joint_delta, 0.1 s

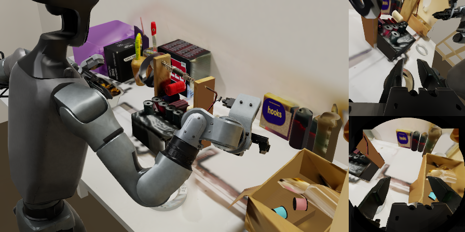R joints -31 -45 -29 -22 -9 77 79, 310 -262 193, 72 36 -60, 42 -91 -4, 82. L joints 18 62 29 -17 -60 37 -62, 196 186 135, 41 -84 -36, -70 -54 46, 28. Camera -225 -757 708, 48 69 -53, 82 -57 0

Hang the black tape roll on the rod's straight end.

L554477519439546472527501
